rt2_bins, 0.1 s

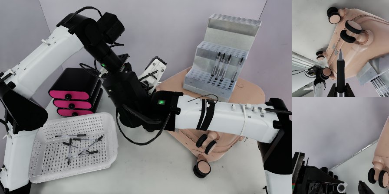R 280 39 367, 99 -2 -11, -8 -80 -59, 45. L 319 70 323, 11 -55 -83, 86 -36 35, 8. Camera -176 8 685, 76 1 -65, 3 -100 2

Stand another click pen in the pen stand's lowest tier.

0 128 128 127 126 128 128 127 128 128 128 128 128 128 255
